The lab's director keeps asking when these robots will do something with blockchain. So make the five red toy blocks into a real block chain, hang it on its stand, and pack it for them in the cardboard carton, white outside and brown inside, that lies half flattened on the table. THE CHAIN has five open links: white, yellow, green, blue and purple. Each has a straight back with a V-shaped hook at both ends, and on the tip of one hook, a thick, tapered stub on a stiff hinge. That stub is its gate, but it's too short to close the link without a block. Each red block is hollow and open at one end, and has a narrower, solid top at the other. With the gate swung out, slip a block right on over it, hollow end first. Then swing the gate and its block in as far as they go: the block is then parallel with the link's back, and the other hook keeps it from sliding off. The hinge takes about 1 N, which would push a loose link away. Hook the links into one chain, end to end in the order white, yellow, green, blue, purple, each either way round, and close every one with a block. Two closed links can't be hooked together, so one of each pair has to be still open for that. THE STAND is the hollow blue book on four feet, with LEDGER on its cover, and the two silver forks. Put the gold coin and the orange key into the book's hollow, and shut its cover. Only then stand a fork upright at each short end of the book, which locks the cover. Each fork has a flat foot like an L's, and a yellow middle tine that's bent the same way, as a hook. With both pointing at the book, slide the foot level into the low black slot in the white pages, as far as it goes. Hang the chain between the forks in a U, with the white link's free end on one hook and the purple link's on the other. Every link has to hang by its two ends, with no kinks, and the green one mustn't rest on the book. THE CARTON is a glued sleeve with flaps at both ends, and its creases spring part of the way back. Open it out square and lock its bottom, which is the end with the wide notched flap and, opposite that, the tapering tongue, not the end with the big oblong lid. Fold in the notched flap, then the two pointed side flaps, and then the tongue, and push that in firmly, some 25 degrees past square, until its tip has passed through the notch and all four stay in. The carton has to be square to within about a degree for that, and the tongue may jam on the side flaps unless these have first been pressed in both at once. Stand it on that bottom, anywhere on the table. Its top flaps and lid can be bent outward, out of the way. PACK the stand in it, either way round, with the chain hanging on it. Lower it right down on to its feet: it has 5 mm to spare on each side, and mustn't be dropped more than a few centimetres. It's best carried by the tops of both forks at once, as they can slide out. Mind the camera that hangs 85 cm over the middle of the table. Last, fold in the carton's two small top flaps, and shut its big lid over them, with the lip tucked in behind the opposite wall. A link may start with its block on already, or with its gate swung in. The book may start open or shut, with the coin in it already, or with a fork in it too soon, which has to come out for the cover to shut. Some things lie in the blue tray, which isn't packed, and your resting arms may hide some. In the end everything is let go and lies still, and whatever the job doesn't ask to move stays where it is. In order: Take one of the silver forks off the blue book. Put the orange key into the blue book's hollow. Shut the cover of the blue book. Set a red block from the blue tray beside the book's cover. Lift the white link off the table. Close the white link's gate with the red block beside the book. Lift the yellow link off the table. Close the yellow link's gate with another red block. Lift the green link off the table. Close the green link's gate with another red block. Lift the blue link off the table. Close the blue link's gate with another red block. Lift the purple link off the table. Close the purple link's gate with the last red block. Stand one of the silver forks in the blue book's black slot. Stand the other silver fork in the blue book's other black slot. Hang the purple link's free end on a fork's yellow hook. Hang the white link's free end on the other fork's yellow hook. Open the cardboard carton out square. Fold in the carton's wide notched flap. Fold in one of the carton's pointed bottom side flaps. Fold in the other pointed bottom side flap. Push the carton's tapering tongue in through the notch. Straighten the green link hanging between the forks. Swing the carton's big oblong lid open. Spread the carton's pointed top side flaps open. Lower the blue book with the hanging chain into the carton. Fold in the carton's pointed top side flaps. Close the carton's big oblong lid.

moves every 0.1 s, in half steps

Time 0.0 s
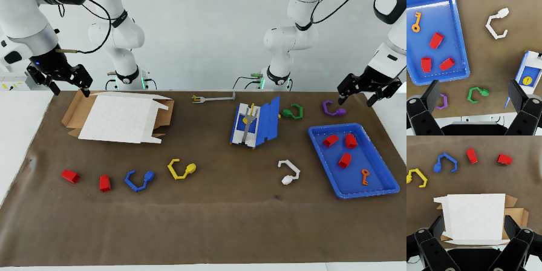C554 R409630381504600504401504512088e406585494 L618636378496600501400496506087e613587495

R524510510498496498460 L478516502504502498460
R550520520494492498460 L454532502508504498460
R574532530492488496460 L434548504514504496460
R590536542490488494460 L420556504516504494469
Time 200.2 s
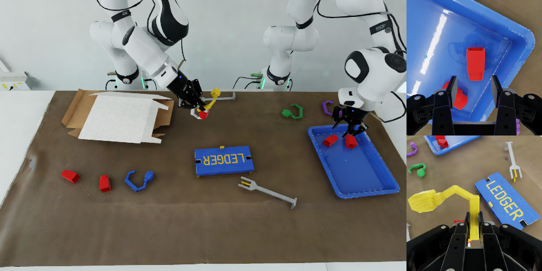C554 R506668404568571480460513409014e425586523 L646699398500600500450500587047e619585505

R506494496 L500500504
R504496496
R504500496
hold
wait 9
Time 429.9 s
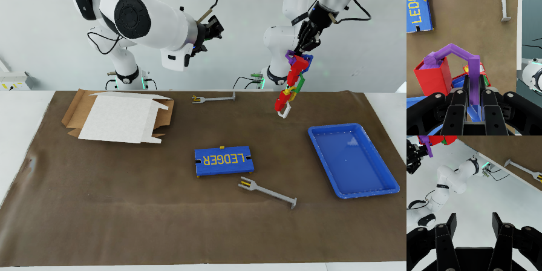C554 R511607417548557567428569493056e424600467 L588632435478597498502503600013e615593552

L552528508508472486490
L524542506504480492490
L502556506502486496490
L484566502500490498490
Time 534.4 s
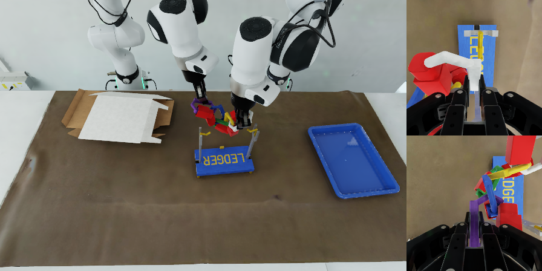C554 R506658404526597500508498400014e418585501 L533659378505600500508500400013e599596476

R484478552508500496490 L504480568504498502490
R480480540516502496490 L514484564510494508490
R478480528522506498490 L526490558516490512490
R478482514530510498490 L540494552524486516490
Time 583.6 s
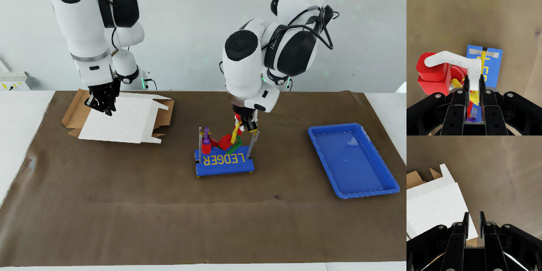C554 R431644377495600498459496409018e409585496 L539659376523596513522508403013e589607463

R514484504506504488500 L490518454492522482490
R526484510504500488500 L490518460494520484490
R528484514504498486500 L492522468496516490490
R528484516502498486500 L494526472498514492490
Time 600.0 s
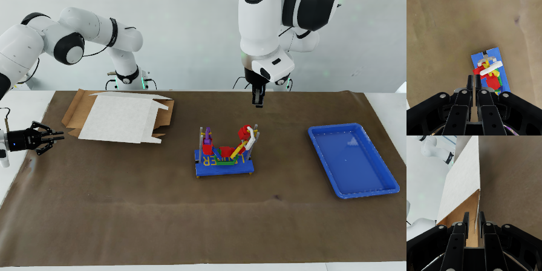C554 R365699396581538544495580441018e372628449 L548637381521598503474509404002e594597475

L572490562506540506494
L574502560506544506500
L568508550506540506500
L574508552504540508500
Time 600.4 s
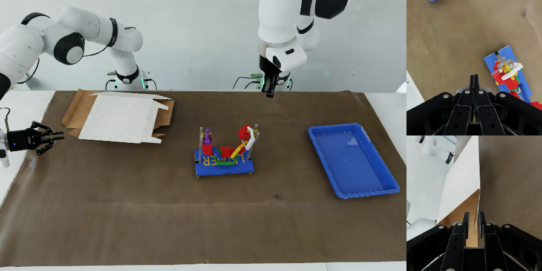C554 R365699396581538544495580441018e372628449 L557636389517598503457511410000e601589489

L578506556502542508500
L572504550502540508500
L578502556500540510500
L578502558500544510500
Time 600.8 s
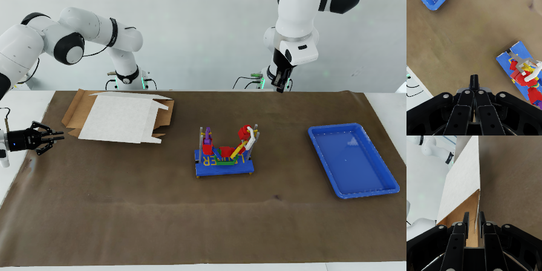C554 R365699396581538544495580441018e372628449 L567638397513599503441510420000e604586503

L570502552500540510500
L572502554498542510500
L572500556498544512500
L562500548498542510500
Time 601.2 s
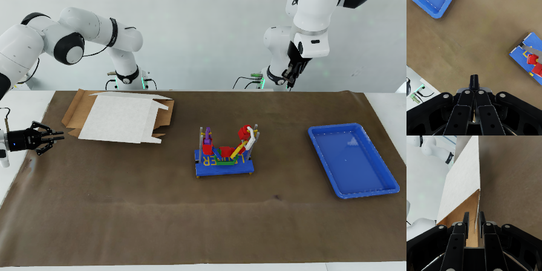C554 R365699396581538544495580441018e372628449 L578639404508600503428508431000e607585516

L560498546496540510500
L552498542496538510500
L544496536496534508500
L538496530496530508500
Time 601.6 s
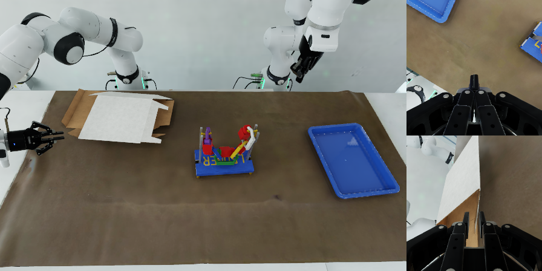C554 R365699396581538544495580441018e372628449 L586640411505600502418505442000e609585525

L522494520496524506500
L516492514496522506500
L514490512496520504500
L514490510496520504500
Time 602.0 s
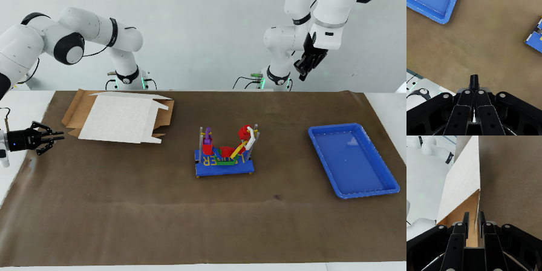C554 R365699396581538544495580441018e372628449 L590640414503600502415503448000e610586529

L512488508496520504500
L512488508496520504500
L512488508496520504500
L510488508496518504500
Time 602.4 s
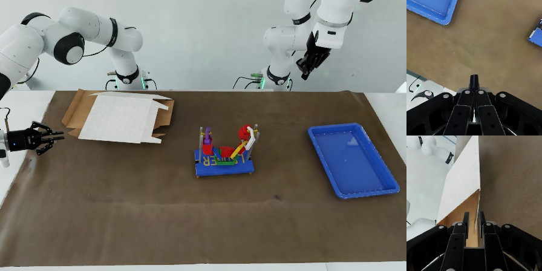C554 R365699396581538544495580441018e372628449 L592641415502600502412502452000e610586531

L506488506496516504500
L500486502496514504500
L498486500496512502500
L496486498496512502500
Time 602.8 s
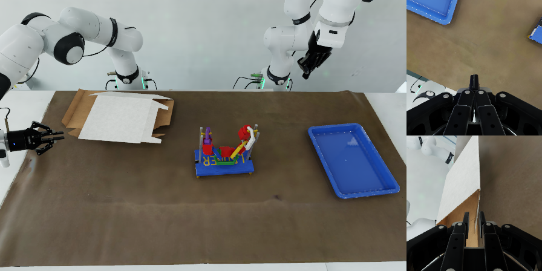C554 R365699396581538544495580441018e372628449 L593641416501600502412502453000e610586532

L496486496496512502500
L496486496496512502500
L496486496496510502500
L496486496496510502500
L496486496496510502500
L496486496496510502500
L496486496496510502500
L494486498496510502500
L494488498498506502500
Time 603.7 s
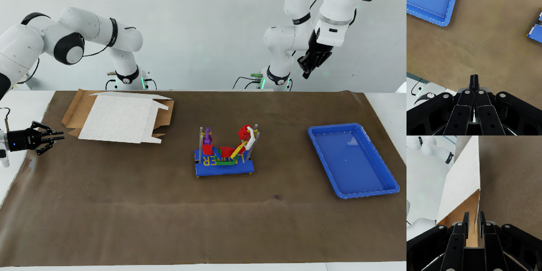C554 R365699396581538544495580441018e372628449 L593640416500600501410500456000e611587533

L496492498
L498494498
L498496498
L498496498
L498496498
L498496498
L498496498
L498496498
L498496498
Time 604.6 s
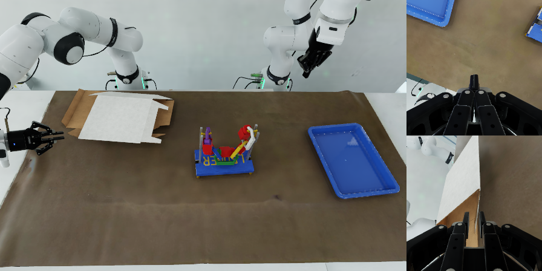C554 R365699396581538544495580441018e372628449 L593640416500600500410500457000e611587533

L498496496
L500496496
L500498498
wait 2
R510504506
R520508510
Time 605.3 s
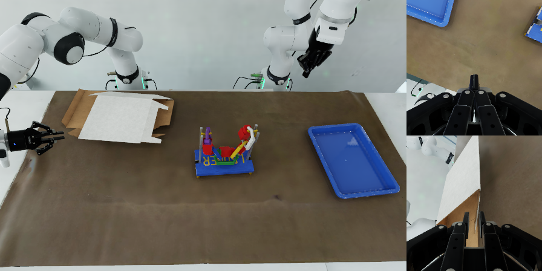C554 R366699396581538545495581441018e372627449 L593639416500600500410500457000e611587533

R534516516
R542520518
R546520522
R544520524
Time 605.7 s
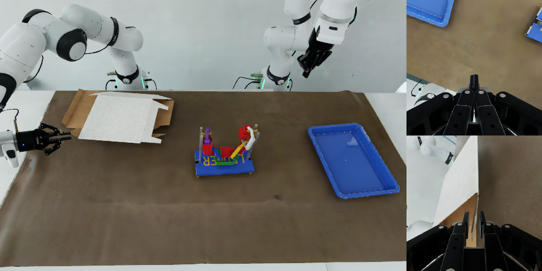C554 R372702398581537545495581441018e376624450 L593639416500600500410500457000e611587533

R542518526
R538518524
R534518522
R532518520
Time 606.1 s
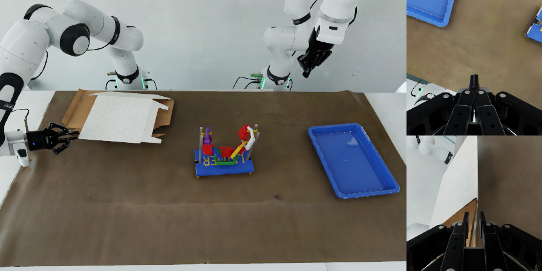C554 R378705401581537545495581441018e379620451 L593639416500600500410500457000e611587533

R530516518
R526514516
R518510512
R514508510
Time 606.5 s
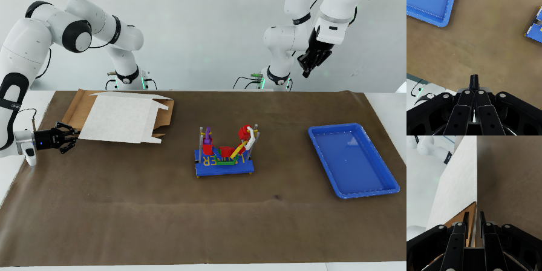C554 R382708403581537545495581441018e381618452 L593639416500600500410500457000e611587533

R512508508
R512508508
R510506504
R512506504
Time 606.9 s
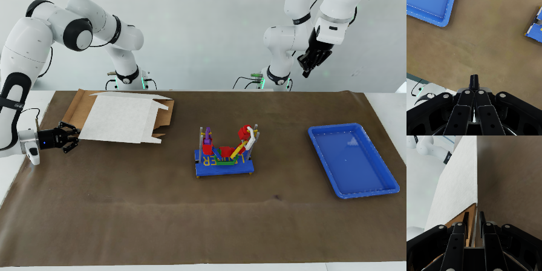C554 R383709404581537545495581441018e382617452 L593639416500600500410500457000e611587533

R512506504
R510506502
R506504500
hold
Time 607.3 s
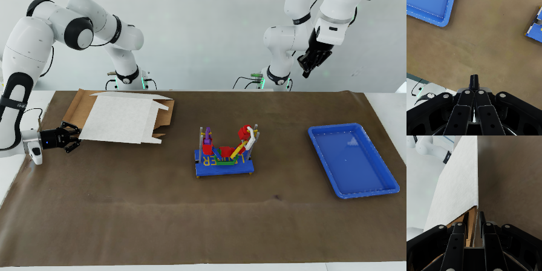C554 R385710405581537545495581441018e383616452 L593639416500600500410500457000e611586533

hold
hold
hold
R500498498500500502482
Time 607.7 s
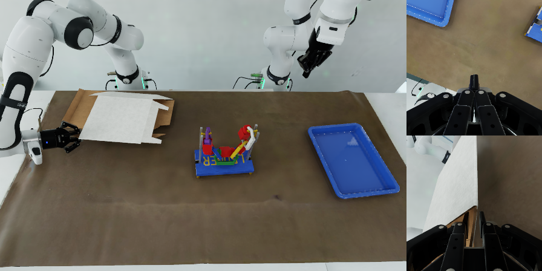C554 R385710405581538544495580441018e383616453 L593639416500600500410500457000e611586533

R500498500500500502482
R500498500502500502483
hold
hold
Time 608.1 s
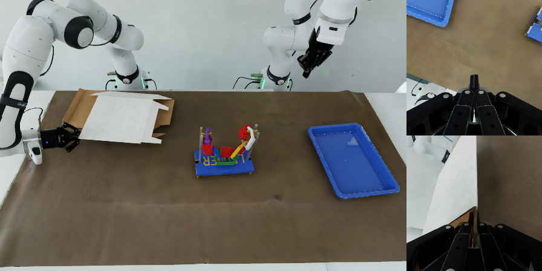C554 R385710405581539545494580441004e383615453 L593639416500600500410500457000e611586533

hold
hold
hold
hold
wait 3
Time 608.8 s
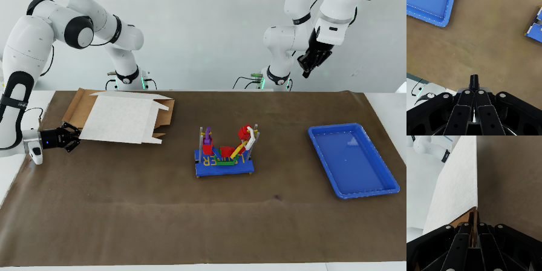C554 R385710405581539545494581441004e383615453 L593639416500600500410500457000e611586533

hold
hold
R498496494496508498497 L488502504500510502500
R498494490492514498497 L474506506500518506500
R498490492480518500497 L454510512500530512500
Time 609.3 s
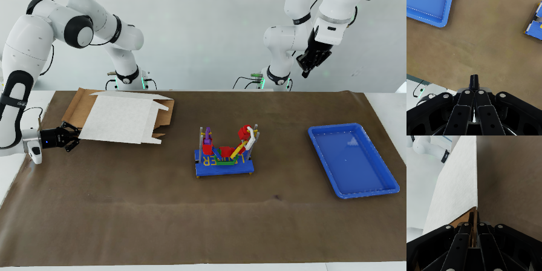C554 R384710405581539544493580441004e383614454 L591639416499600501408499462000e612586533

R500488492470522500497 L440514516502538516500
R506484494456520502497 L432518520502544520500
R510482498448518502497 L428524522502548522500
R514480504444516502497 L426526522502548524500
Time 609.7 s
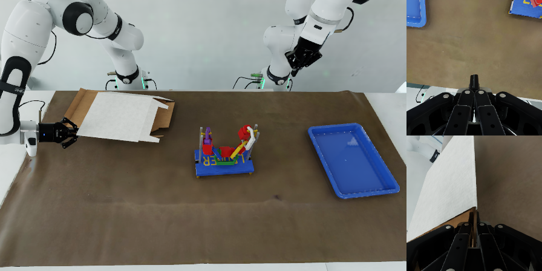C554 R383708406581548532487569429004e385606461 L581640419491600504402492483000e613586533

R514480508442514504497 L426528520500550524500
R514482512440512504497 L426528518498548524500
R516482514440510504497 L424528514494548526500
R516484516440508504497 L422528514494548526500
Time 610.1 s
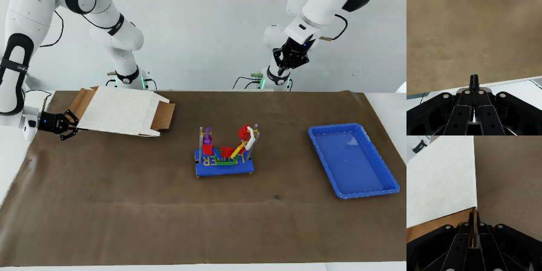C554 R384705409579558517484548414004e388595474 L571643423482598508402481509000e615586532

R516486516440508506497 L424528514492548528500
R516488516440508506497 L424526514492546528500
R516490518440506506497 L424526512490546528500
R516492518442506506497 L424526512488546528500
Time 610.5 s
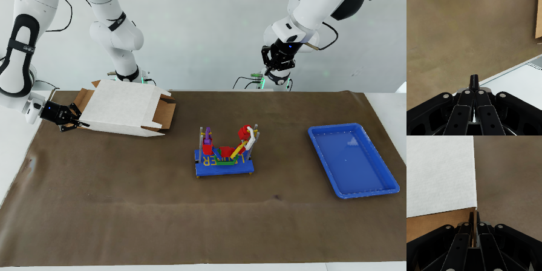C554 R385704412577564501482523404004e392588488 L560645426472595511410470533000e617586532

R514494518444506506497 L424528512488546528500
R512496514450506504497 L424528514488544530500
R508496512454506504497 L424528514486544530500
R506498504468506502497 L424526514486542530500
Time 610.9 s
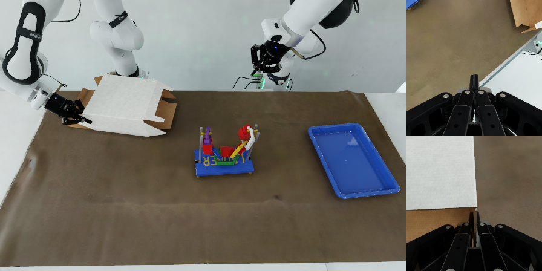C554 R387703416574566487482502402004e395585499 L548648429463592515426462555000e619586530

R502498498478506500497 L424526514484542530500
R500498492484504498497 L424526512482542530500
R498498488488504496497 L424526512482540532500
R496498486488504496497 L426526512482540532500
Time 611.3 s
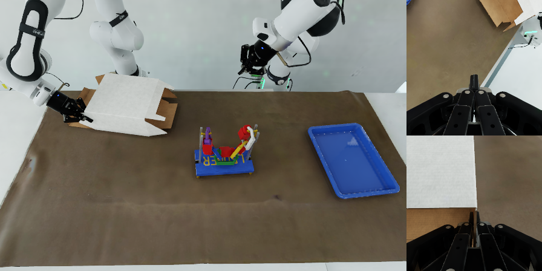C554 R388703417574566485482498402004e396584503 L537650432454587518447457573000e620586528

R496498486488504496497 L426526512480538532500
R496498486490504496497 L428526512478538532500
R496498486490504496497 L426524512478538532500
R496498486490506496497 L428524512476536532500
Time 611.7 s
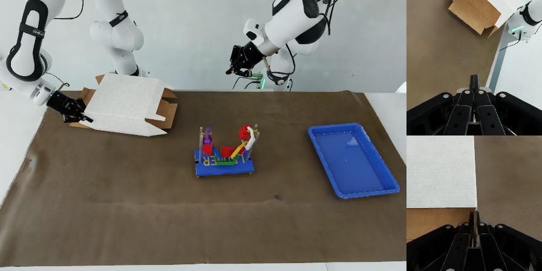C554 R388703417574566485482498402004e396584503 L526652435446582521471459587000e621586526

R496498486490506496497 L428524512476534532500
R496498486490506496497 L428526510476534534500
R496498486490506496497 L428526512474534534500
R496498486490506496497 L430526510474532534500
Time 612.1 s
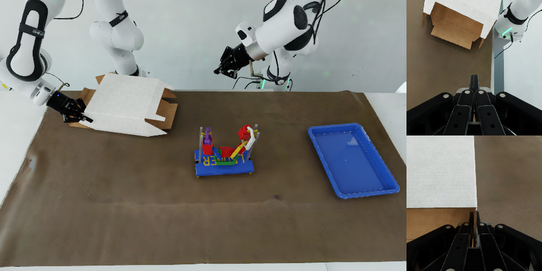C554 R388703417574566484481497402004e396584503 L515655439438575524496467594000e620585523

R496498488490504496497 L430526510472530532500
R496498490492502498497 L430526508472530532500
R498498492 L434524508472526530500
R498498492 L452520502478518524500
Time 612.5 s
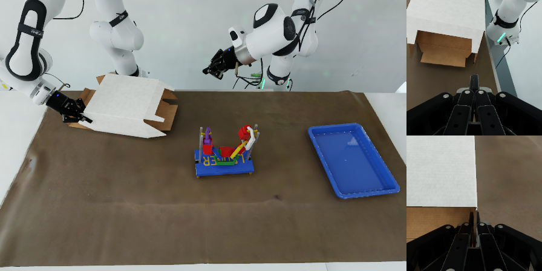C554 R387703416574564481480494402004e396584503 L504657442431568526517480596000e619585519

R500498494 L460520498480514520500
R500498494 L468516496482510520500
R500498494 L470514496484510518500
R500498494 L474516496486508516500
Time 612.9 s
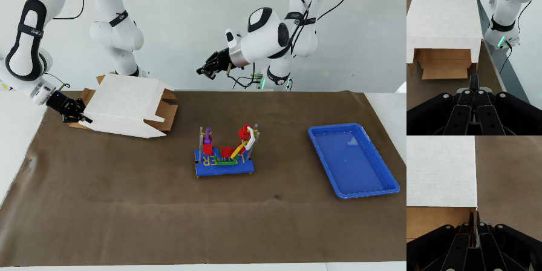C554 R387703416574564481480494402004e396584503 L499658443428563528527489596000e617585516

R500498494 L484514494490502510500
R500498494 L484514492490500510500
R500498496 L484512492490500510500
L482512492490502512500
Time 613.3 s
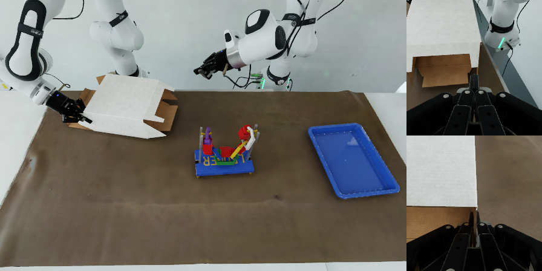C554 R387703416574564480479493402004e396584503 L496659444426561529532494595000e616584515

L482514494490502510500
L484514492490502510500
L490512490492500508500
L494510488496496506500
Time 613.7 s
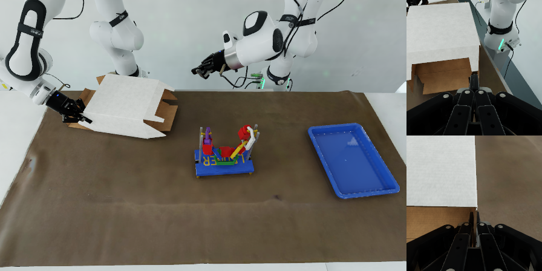C554 R387703416574564480479493402004e396584503 L494659445425560529535498594000e615584514

L498508486496494504500
L498508486496494504500
L498508486496494502500
L498508486498494502500
L498508486498494502500
L498508486498494502500
L498508486498494502500
L498508486498494502500
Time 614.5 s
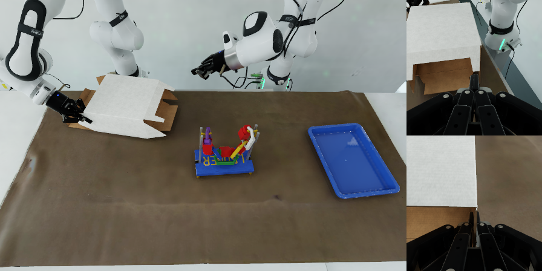C554 R387703416574564480480493402004e396584503 L494660444425560529535498594000e615584514

L500508490
L500506494
L502504498
hold
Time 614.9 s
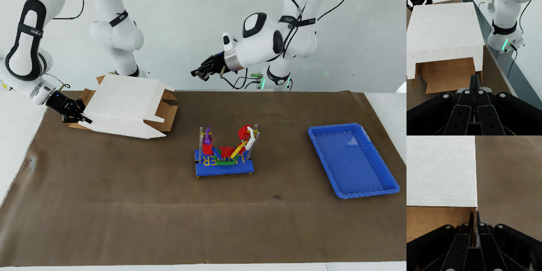C554 R387703415574564480480493402004e396584503 L494660443424559527533499594000e615584514

hold
hold
hold
L502502502
hold
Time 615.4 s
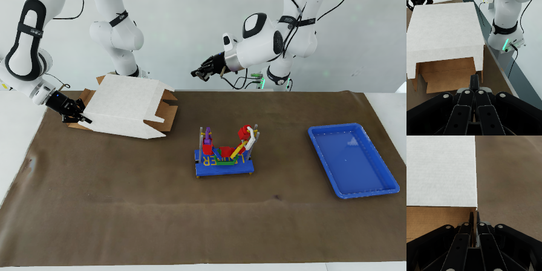C554 R387703415574564480480493402004e396584503 L494661443424559527533499594000e615584514

hold
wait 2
R500502498506500498497 L492506506
R498502496512500498497 L482516510
R498502496512500498497 L462534518
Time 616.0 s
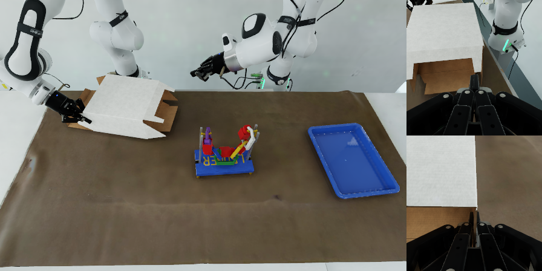C554 R387702415574564480479494402004e396584503 L493661444424559527533499595000e614584513

R500504498510500498497 L444552524
R500508502508498498497 L432564526500498498500
R500510504506498500497 L424570526
R500510504506498500497 L424570524
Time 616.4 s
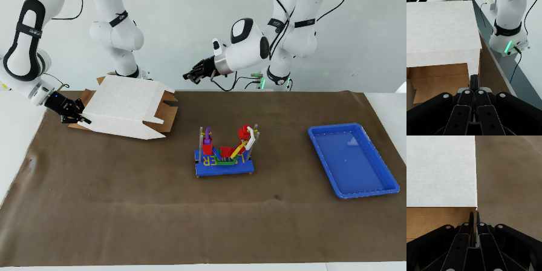C554 R387702414574564480478495402004e395584502 L484670448423559526531499595000e609585510

R500510504506498500497 L424568524
R500510504506498500497 L420562520
R500510504506498500497 L416558518498500500500
R500510504506498500497 L424548512
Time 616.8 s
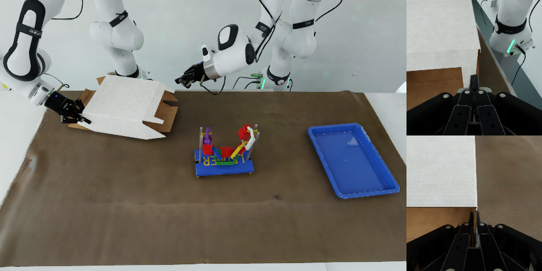C554 R387702414574564480478495403004e395584502 L475680453424559525531500595000e602586506

R500510504506498500497 L432540508
R500508506506498500497 L452522500
R500506506 L466506494
R498504506 L474506492
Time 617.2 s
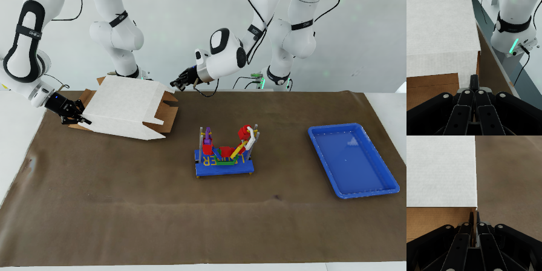C554 R387703414575564481478497402004e395585501 L470685454424560525531500595000e596587503

R498502506 L476510494
R500502506 L474526496
R500500506 L470538498
R500500506 L462550500
